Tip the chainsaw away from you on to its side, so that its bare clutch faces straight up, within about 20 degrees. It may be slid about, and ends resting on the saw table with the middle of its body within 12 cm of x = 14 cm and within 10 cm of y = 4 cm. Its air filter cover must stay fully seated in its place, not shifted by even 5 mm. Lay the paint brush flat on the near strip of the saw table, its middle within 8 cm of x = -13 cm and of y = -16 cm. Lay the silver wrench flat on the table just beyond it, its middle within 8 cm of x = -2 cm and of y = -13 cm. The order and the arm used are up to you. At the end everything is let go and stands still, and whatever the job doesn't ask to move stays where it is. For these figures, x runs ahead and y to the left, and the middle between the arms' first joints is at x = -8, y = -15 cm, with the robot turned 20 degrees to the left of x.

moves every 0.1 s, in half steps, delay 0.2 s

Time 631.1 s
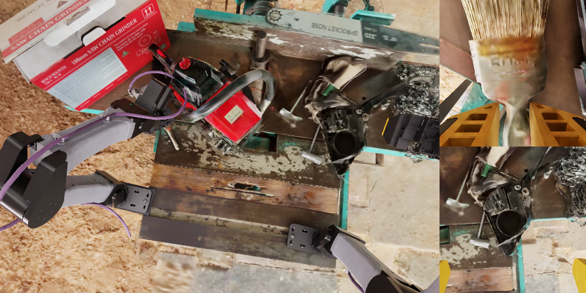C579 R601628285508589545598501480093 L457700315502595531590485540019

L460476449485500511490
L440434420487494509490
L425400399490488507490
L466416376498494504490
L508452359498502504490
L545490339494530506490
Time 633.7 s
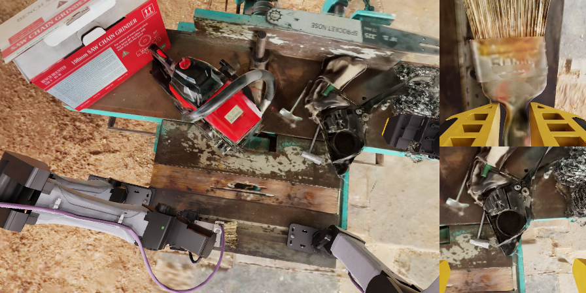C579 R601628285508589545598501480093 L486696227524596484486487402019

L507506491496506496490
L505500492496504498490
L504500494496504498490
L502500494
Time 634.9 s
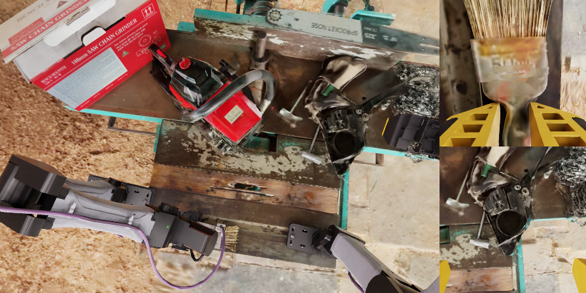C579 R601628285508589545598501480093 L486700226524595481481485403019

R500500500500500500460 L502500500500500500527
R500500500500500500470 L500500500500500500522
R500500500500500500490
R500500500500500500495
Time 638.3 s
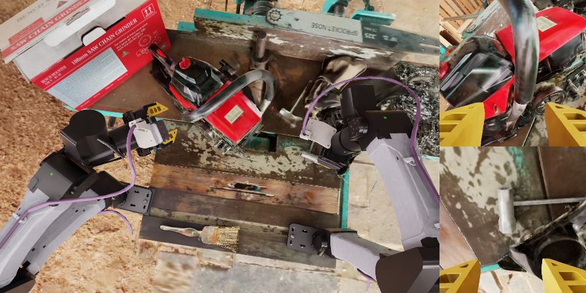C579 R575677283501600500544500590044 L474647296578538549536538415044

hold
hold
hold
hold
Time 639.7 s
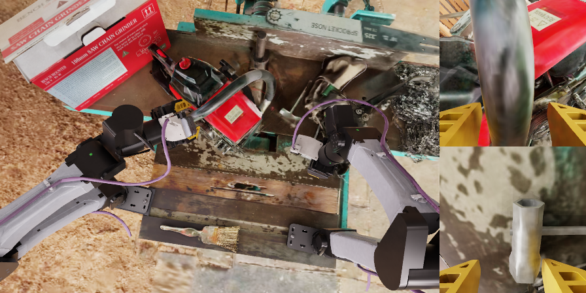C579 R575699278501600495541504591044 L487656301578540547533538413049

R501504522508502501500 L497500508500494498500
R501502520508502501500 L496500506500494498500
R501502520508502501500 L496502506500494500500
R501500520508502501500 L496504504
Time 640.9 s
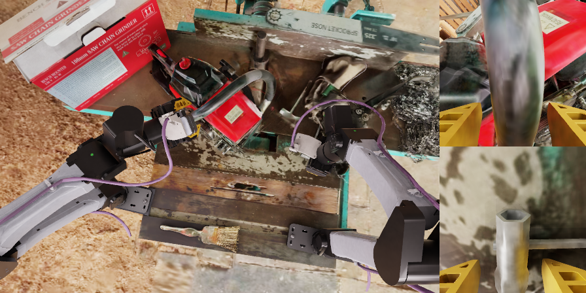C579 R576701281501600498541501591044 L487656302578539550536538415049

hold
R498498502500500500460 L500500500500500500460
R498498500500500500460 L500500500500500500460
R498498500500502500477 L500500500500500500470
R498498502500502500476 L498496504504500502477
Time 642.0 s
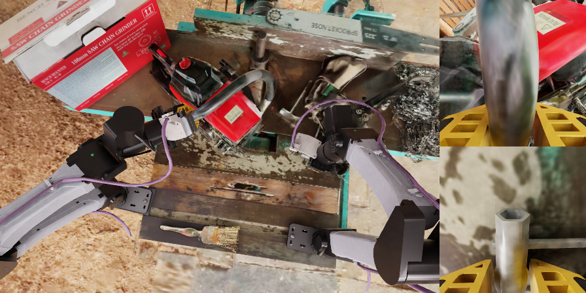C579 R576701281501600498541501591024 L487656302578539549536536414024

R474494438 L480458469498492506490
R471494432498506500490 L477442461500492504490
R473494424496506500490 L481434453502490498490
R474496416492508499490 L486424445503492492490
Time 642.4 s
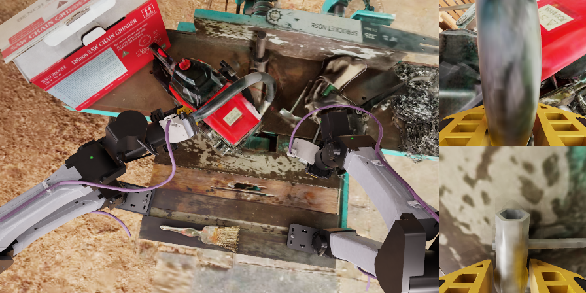C579 R573701276501600499541500591024 L486657301573543553539538416023

R478482411490506499490 L491420432505494486490
R482468409488504497490 L493420424503494480490
R487446421488498497490 L494420418498494474490
R491434428488492497490 L498416416496498468490
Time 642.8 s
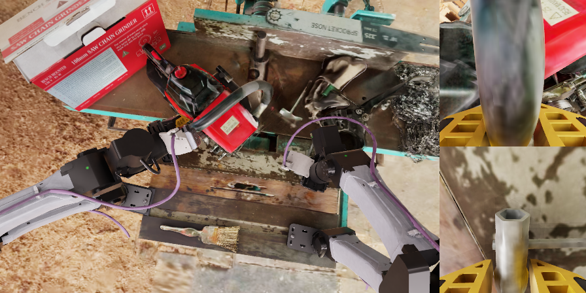C579 R569699267501600499541501591024 L484657294565547559539546420023

R496424440488480499490 L502410418496502464490
R495414458492470499490 L505406422495504462490
R494410464494458500490 L505404423493502458490
R494412464494450500490 L507400425489502455490
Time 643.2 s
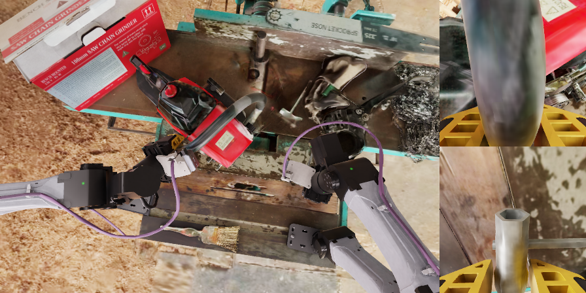C579 R566689260502600497536502593024 L481659283560548564540551424024

R496416464494448500490 L507396427487500453490
R496416466496448500490 L507398429485496453490
R494430474498458500490 L507398431483494453490
R493444482502468502490 L508398433481492453490
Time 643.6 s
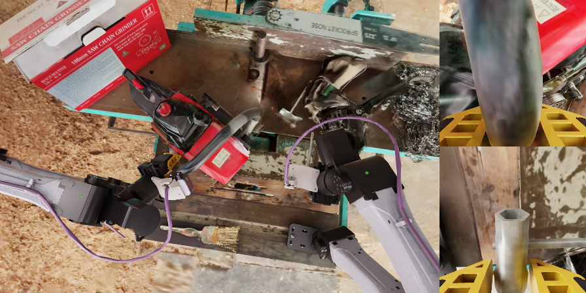C579 R565675259502600498516502599024 L479659272563547562536553423023

R497468484500480500490 L506396437483490453490
R501482482500486500490 L504398442485488453490
R501490482498490500490 L504398442489488453490
R501492484500492500490 L506398441491488453490
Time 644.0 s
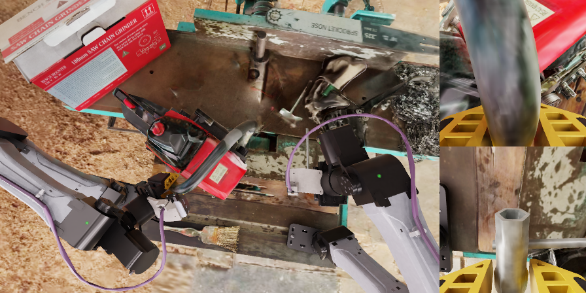C579 R564668259501600500503500600024 L478659260564550559535549420024

R499490486500494500490 L501410452493492452490
R499492488500494500490 L495426462497496454490
R499492490 L493446486501502458490
R502494494 L492468505504506464490
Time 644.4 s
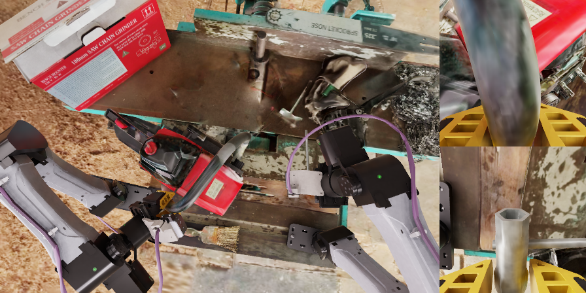C579 R564667258502600499501501600024 L476658250563551559539545420024

R500496498 L499468510504504466490
L503468510502504470490
L504470506501500478490
L504472506501500482490
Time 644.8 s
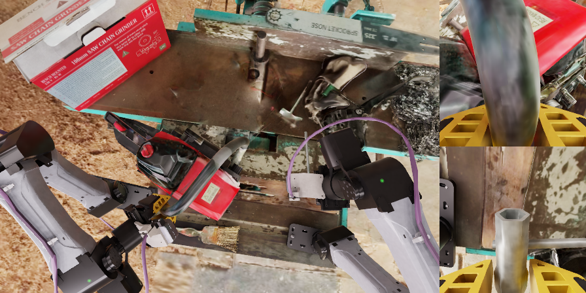C579 R564666257502600499499501600024 L475657249568545558541543419024

L504472504501502482490
L504472504501502482490
L504472504501500482490
L504472504501500482490
L504472504501502482490
L504472504501502482490
L504472504501502482490
L504472504501500482490
L504472504501500482490
L504474504499502484490
L504476506497504486490
L505478510493504488490
L503478514489506491490
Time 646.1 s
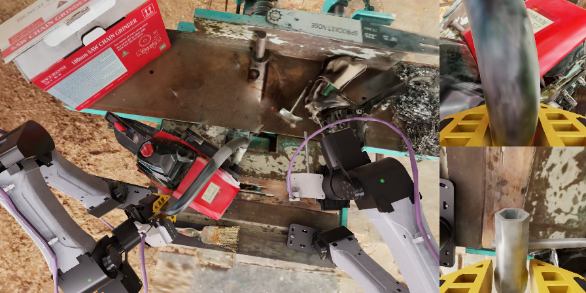C579 R564666257502600499499501600024 L475657249569544558541543419023

L503480520486508497490
L503484520482510501490
L515478517478514507490
L529472510481520515490
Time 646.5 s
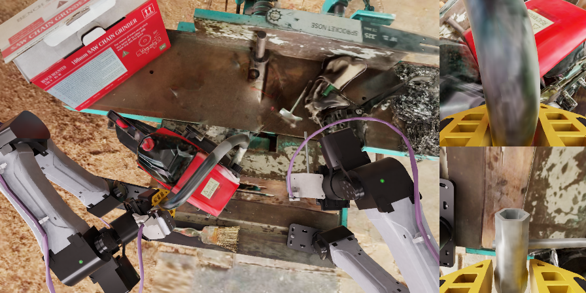C579 R564666257502600499499501600024 L474656252570547554541536416023

L537470508481522519490
L500500500500500500490
L500500500500500500490
L490498501509498491490
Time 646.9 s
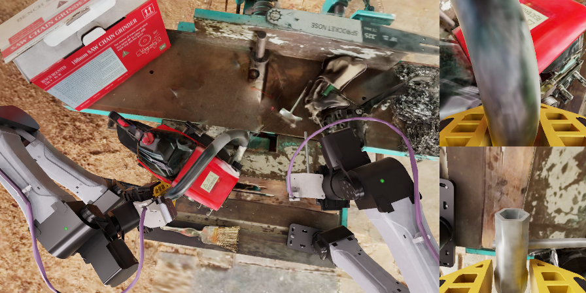C579 R564666257502600499499501600024 L475655255568558546536528411023

L493494511502494496490
L493494511502494496490
L493496511502494498490
L493496509
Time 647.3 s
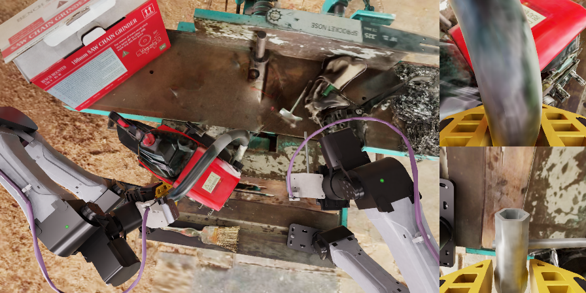C579 R564666257502600499499501600024 L475656254569556545535529411023

L491496509
L493496509
L493496509
L492496507
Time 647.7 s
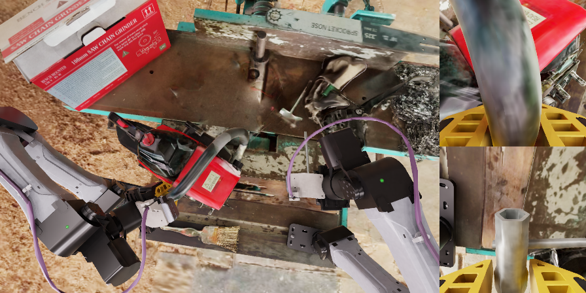C579 R564666257502600499499501600024 L475655254569556546536529411023

L492496507
L492496507
L493496509
L494496506500500504490
L498494504498504506490
L502490506495506508490
L506486506493510513490
L513482507489512515490
L519474513489514513490
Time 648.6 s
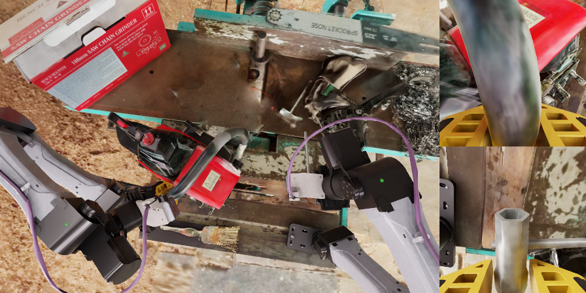C579 R564666257502600499499501600024 L476655255568558544534528410023

L528462522485512509490
L534452532484510505490
L541440545480506501490
L544436551478502499490
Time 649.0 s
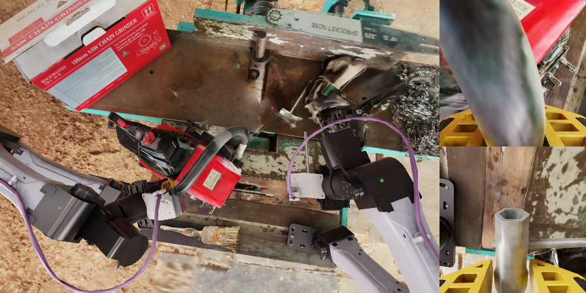C579 R564666257502600499499501600024 L477655255563571532524522405023

L550436559476500500490
L554436562474498500490
L553436571470496496490
L549434579469496492490
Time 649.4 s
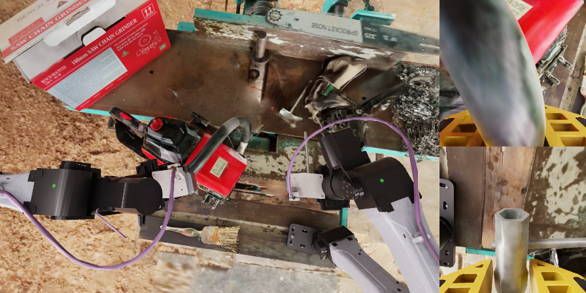C579 R564666257502600499499501600024 L481650263556580520521509403023

L540442563477494488490
L533450568477492488490
L527452572475490490490
L527454572477488488490
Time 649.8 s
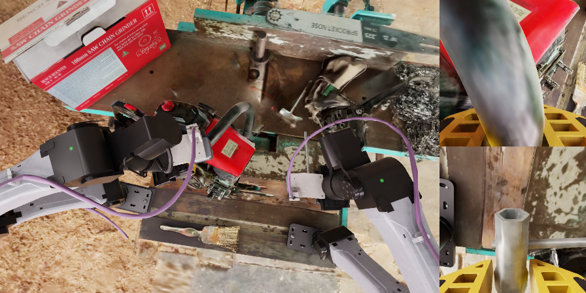C579 R564666257502600499499501600024 L487645273553585507522494403023

L532458582477484488490
L534462588475482488490
L534466582479482487490
R496500494500492500490 L538470592477480486490
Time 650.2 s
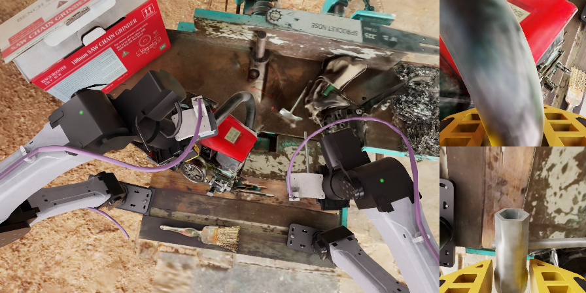C579 R564666257502600499499501600024 L489642281552585495523481405023

R491502489500484500490 L541476597475480486490
R493502488500484500490 L538480590479480487490
R489506481500476500490 L543488595477478486490
R484508471500468500490 L544496591475482488490
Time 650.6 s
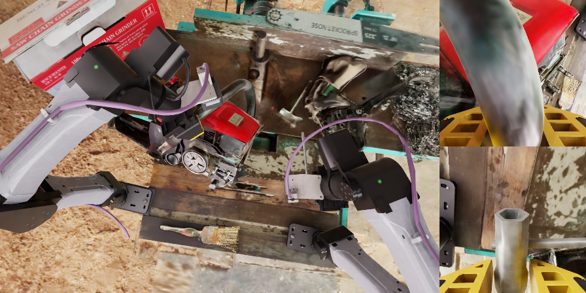C579 R562666257502600499495501600024 L492639292552584487529468410023

R486510471500468500490 L541498579477486488490
R486514467500468500490 L548506583475486486490
R486520465500466500490 L547512579473486486490
R488518469498470500490 L544510555473492488490
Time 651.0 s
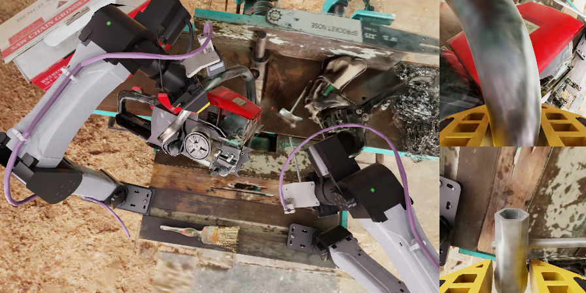C579 R559666254501600500481500598024 L495639306555582484537459417023

R486520471500468500490 L546516553469492484490
R480522471500466500490 L545516547467496482490
R484522473500470500490 L544512529469500480490
R480526473500468500490 L544512529466500478490
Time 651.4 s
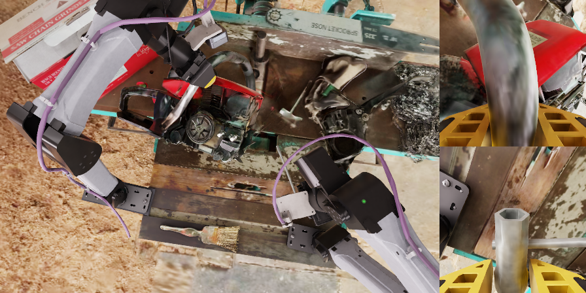C579 R555668251501600501465499594024 L497642321558580484546452425022

R476530476500464502490 L544506521464500474490
R480526477500470500490 L536494498468506476490
R475532480502468502490 L537500508468502472490
R468538478502464502490 L538508525464496468490
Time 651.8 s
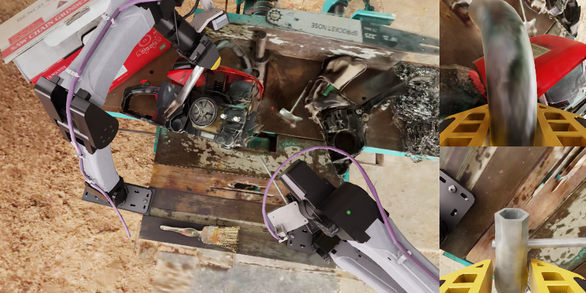C579 R551671247501600501449499586024 L500648333562577482551444435022

R456550477502454502490 L541518539462490467490
R448554479502452502490 L541524547462484469490
R437558492502454504490 L543520537470486474490
R430560501504456506490 L540512523472490478490
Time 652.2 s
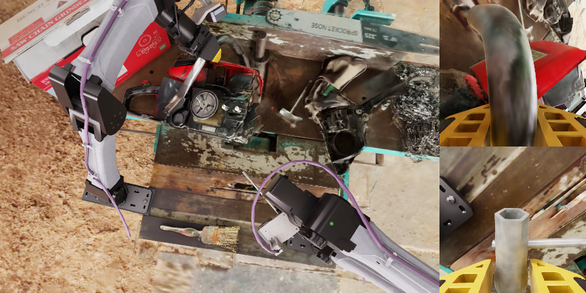C579 R544675243499600502432498573024 L501651340567571477551434444022

R440550506504466506490 L536496502479498481490
R443552514502474506490 L531484486483502481490
R445556520502480504490 L531478478483506481490
R447562522502482502490 L529480478481504481490
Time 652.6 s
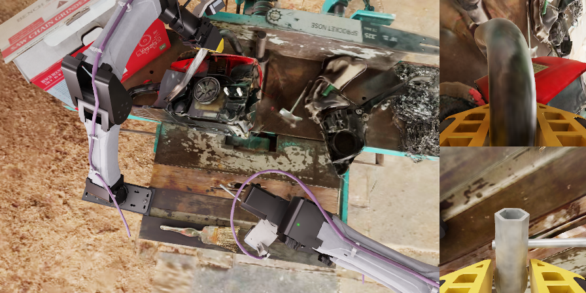C579 R534683243497600503418496557024 L502658348572567480553429454022

R463546515502486502490 L529480480481504481490
R482544507500490502490 L529480480483504481490
R498544500 L529480480483504481490
R508550495498496496490 L529480480483504481490
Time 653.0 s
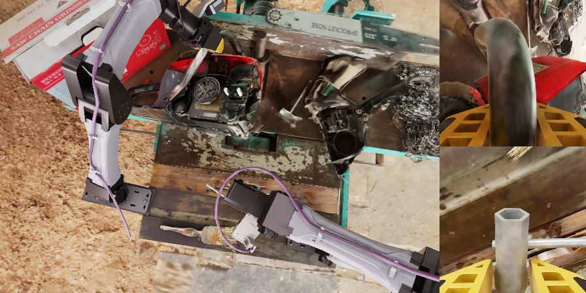C579 R526690246497600503415495552024 L502658348572567480553429454021

R512550493498498494490 L529480480483504481490
R510540495 L529480480483504481490
R512532493498498496490 L529480480483504481490
R517528491496498494490 L529480480483504481490
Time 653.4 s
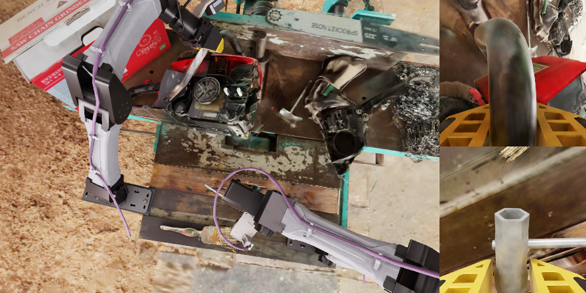C579 R526695246497600503414496551024 L502658348571567480553429454021

R521528489495498492490 L529480480483504481490
R525530486495498490490 L529480480483504481490
R527530486495498490490 L529480480483504481490
R525524488495498492490 L529480480483504481490
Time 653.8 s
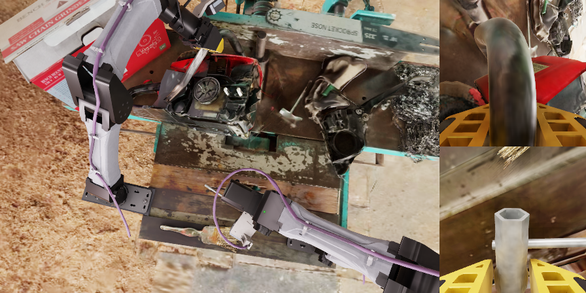C579 R526698246497600503414496551024 L502658348571567480553429454021

R521520489495498492490 L529480480483504481490
R519516491496498494490 L529480480483504481490
R519514491496498494490 L529480480483504481490
R517514491496498494490 L529480480483504481490
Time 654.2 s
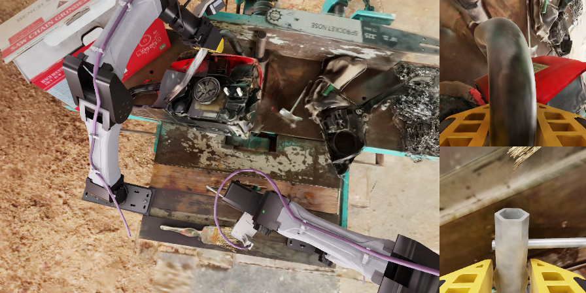C579 R527700245499600502414498551024 L502658348571567480554429454021

R519514491496498494490 L529480480485504481490
R516512493498498494490 L529480480485504481490
R512508495 L529480480485504481490
R506502498 L529480480485504481490
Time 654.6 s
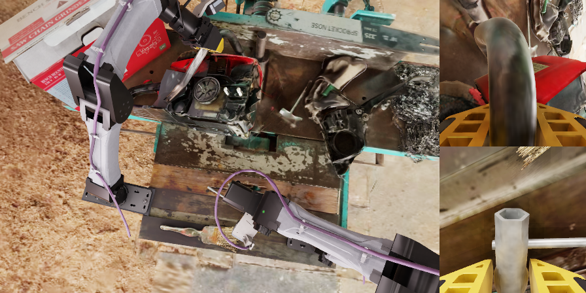C579 R528701245500600501414499550024 L502658348571567479554429454021

L529480480485504481490
L529480480485504481490
L529480480485504481490
L529480480485504481490
R502500500500500500524 L508492493494502494534
R502500498500500500524 L484504507503500508534
R502500500500500500520 L488502507502500506527
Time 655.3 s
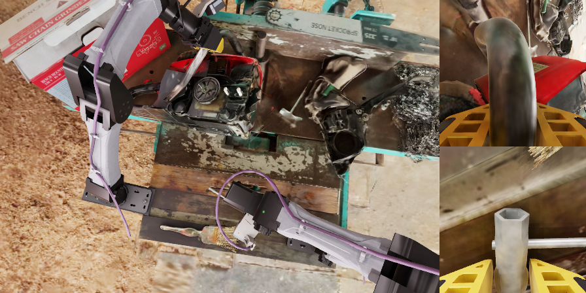C579 R529701244501600501413500550025 L503657348571567479553429454024

L486502503498498504500
R512480495498500494500 L470492498494502502500
R523462488495502490500 L454478495492504503500
R519428491495502490500 L428454505504504496500
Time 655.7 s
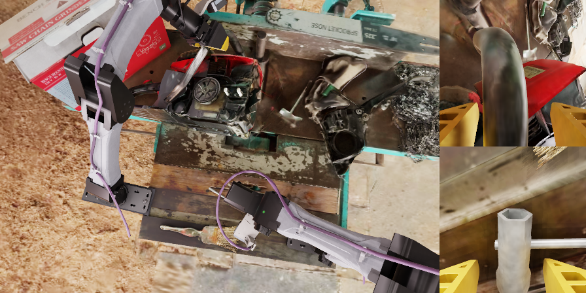C579 R529701244501600501413501550046 L504656349572567481553430452054

R506396498 L404438510509502489500
R490402505502502504500 L408446508507498489500
R488424507502502506500 L428444503507496489500
R502458500 L461452485503500492500
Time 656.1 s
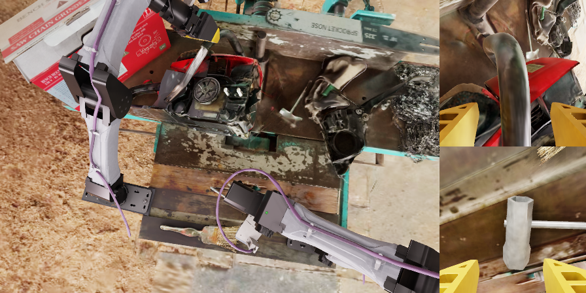C579 R529693244503600500413503550046 L496651354573567485551433446054

R504474498 L482454473499502492500
R502480500 L488454469499504492500
R498480500 L488454469498502494500
R496480502 L488456469498502494500
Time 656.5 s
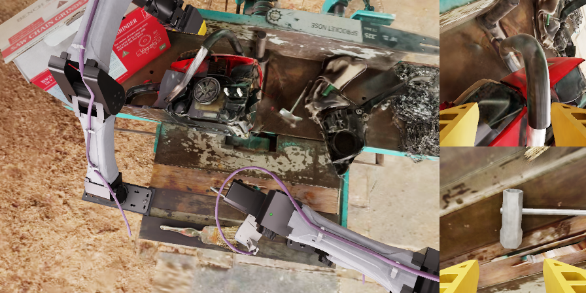C579 R529688244503600500413502550046 L490650357574566489551434445054

R494480502 L488456471498502494500
R494484502 L488460475
R498490500 L493476480
R500496500 L495492490
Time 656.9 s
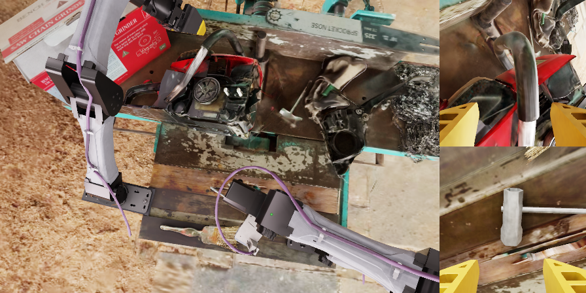C579 R529686244502600500413502550046 L490647355575565488549433444054

L496504500
L496508504
L496508506
L498508506
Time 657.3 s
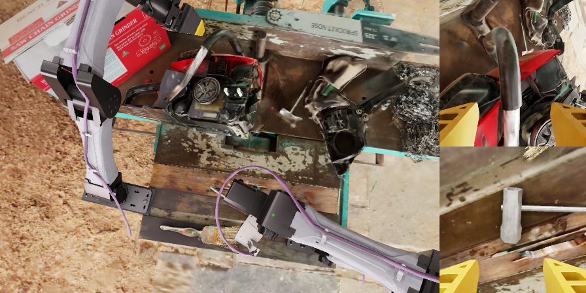C579 R529685244502600500413502550046 L489644352576564487548432444054

L500508506
L500508504
L500508504
L500508504
L500506504
L500506504
L500506504
L500506504
L500506504
L500506504
L500506504
L500506504
L500506504
L500506504
L500506504
L500504502
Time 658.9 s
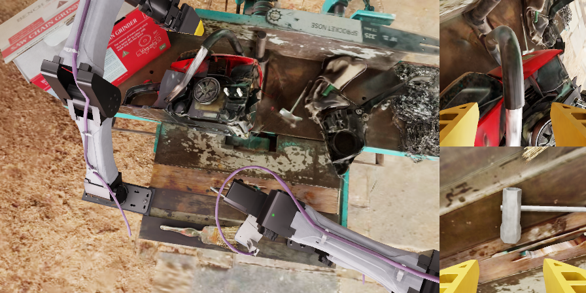C579 R529685244502600500413502550046 L489644353576564487548432445054

done
